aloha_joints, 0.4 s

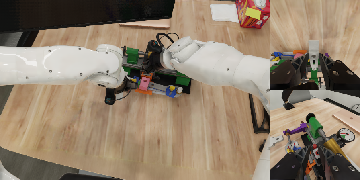R joints 10 -67 -40 -75 100 16 10, 566 -2 138, 37 52 -77, 82 -57 1, 21. L joints -13 -52 25 -111 21 -18 -63, 419 86 165, 26 -2 -96, 9 100 0, 28. Camera 81 -15 802, 47 6 -88, 13 -99 0
[-0.225, -0.901, 0.441, -1.931, 0.373, -0.313, -1.102, 0.35, 0.176, -1.169, -0.706, -1.310, 1.744, 0.287, 0.169, 0.26]

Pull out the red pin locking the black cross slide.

[-0.225, -0.901, 0.441, -1.931, 0.373, -0.313, -1.102, 0.00, 0.164, -1.184, -0.705, -1.289, 1.748, 0.290, 0.177, 0.00]
